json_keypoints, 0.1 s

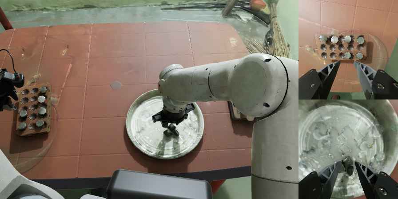R 403 -24 29, -1 0 -100, 47 -88 0, 39. L 367 517 123, 0 0 -100, -95 -32 0, 39. Camera 5 2 856, 51 7 -85, 14 -99 0
{"right": {"points": [403.5, -24.3, 149.5, 389.1, 1.8, 29.5, 416.8, -50.5, 29.4]}, "left": {"points": [367.0, 517.0, 243.0, 339.5, 507.6, 122.9, 395.0, 526.4, 123.0]}}

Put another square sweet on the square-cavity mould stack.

{"right": {"points": [404.7, -26.0, 140.3, 390.5, 0.1, 20.3, 418.4, -52.6, 20.4]}, "left": {"points": [367.1, 516.6, 243.1, 339.3, 507.3, 123.0, 395.6, 526.4, 123.2]}}
